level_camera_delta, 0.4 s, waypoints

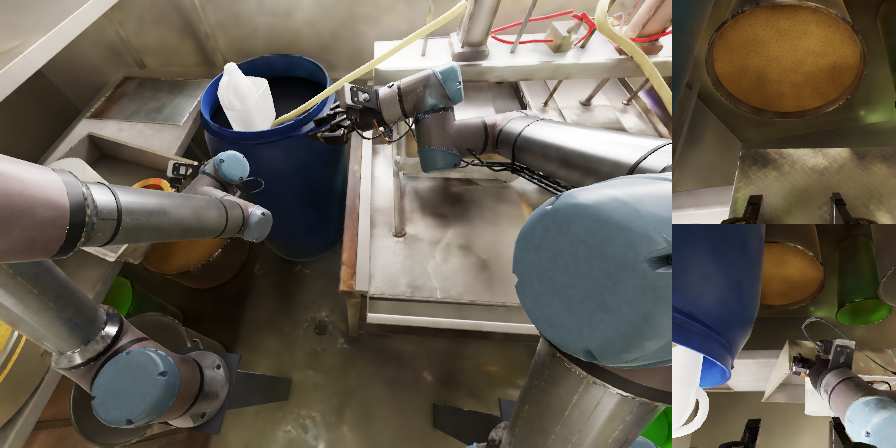R -81 446 536, -90 41 16, -18 0 -98, 45. L -499 641 552, -73 58 36, -44 0 -90, 45. Camera 703, -6 86 51, 100 7 0

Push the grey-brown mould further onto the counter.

R500500500500500500499 L459499543500496500499
